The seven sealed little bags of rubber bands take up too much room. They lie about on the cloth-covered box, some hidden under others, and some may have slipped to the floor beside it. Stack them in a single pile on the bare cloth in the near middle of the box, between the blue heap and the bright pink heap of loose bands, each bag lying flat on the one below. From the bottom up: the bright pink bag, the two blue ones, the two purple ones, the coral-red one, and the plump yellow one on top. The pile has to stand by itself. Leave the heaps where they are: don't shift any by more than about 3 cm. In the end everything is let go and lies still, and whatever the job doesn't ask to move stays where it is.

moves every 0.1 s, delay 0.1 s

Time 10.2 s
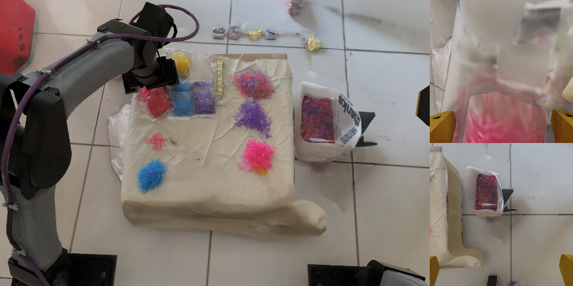C573 R591609301505589545600498492093 L463678348495597524598500521072

L496501494499500500495
L496501494499500501494
L496501493499500501494
L496501493498500501494
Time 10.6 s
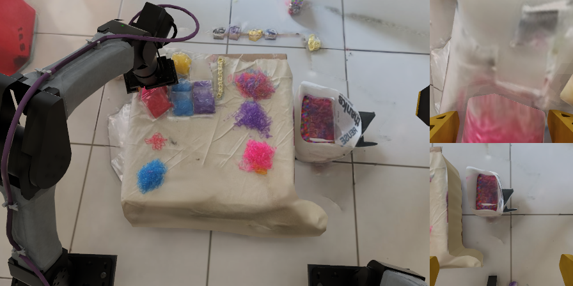C573 R591609301505589545600498492093 L463678348495597525598500521064

L496501492498500501494
L496501492498500501494
L496501492498500501494
L496501492498500501494
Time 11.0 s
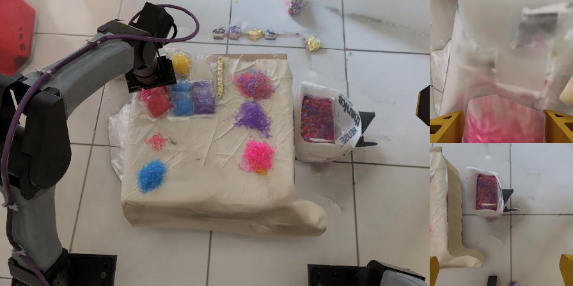C573 R591609301505589545600498492093 L463678349495597525598500521056

L496501491498500501494
L495501491497500501494
L495501491497500501494
L496501491497500501494
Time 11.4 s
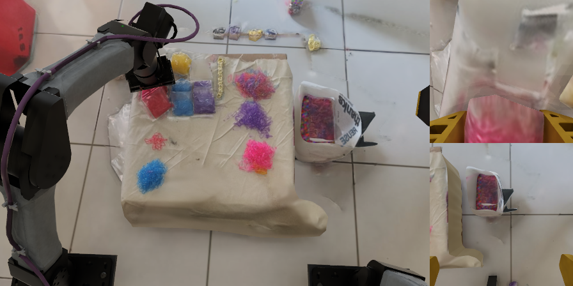C573 R591609301505589545600498492093 L463678349495597525598500521051

L496501491497500501495
L496501491497500501507
L492500493
L488499494
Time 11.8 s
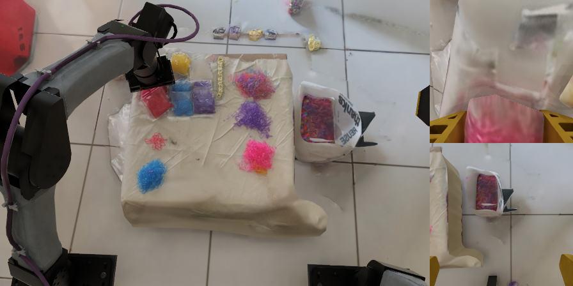C573 R591609301505589545600498492093 L463678349495597525598500521051

L485498497
L481497499
L478496501
L479495501
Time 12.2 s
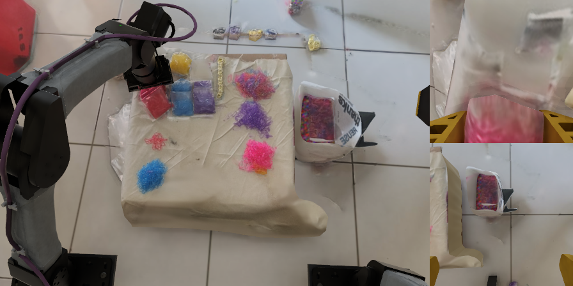C573 R591609301505589545600498492093 L460678350494597525597500523051

L486483499
L493471497498503500500
L501450490498508500500
L507430486500512499500
